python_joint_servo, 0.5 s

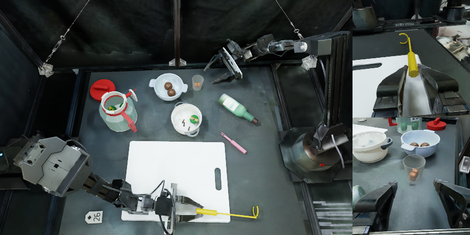R joints -73 41 7 76 80 -138, 339 -138 51, -37 89 -28, 92 38 0, 62. L joints -27 40 29 -23 -65 9, -181 -58 40, -13 -99 -10, -99 13 -1, 16. Camera -223 11 811, 44 0 -90, -3 -100 -1
right.servo_j([-1.267, 0.716, 0.129, 1.333, 1.401, -2.404])
right.gripper.move(0.062)
left.servo_j([-0.469, 0.701, 0.505, -0.396, -1.135, 0.163])
left.gripper.move(0.016)

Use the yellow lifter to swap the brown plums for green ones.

right.gripper.move(0.063)
left.servo_j([-0.476, 0.716, 0.504, -0.387, -1.160, 0.157])
left.gripper.move(0.036)
